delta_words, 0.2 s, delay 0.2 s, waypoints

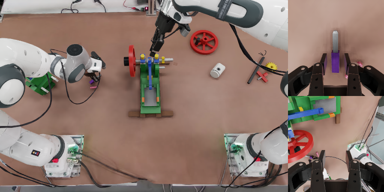R 19 674 446, -37 82 -44, 0 -47 -88, 40. L -351 1012 475, -5 100 5, 67 7 -74, 35. Camera 1042, -3 94 33, 100 3 0

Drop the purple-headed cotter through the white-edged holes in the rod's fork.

R away 1 tipaway 0 close 1 L left 3 down 11 near 2 tipright 1 close 1
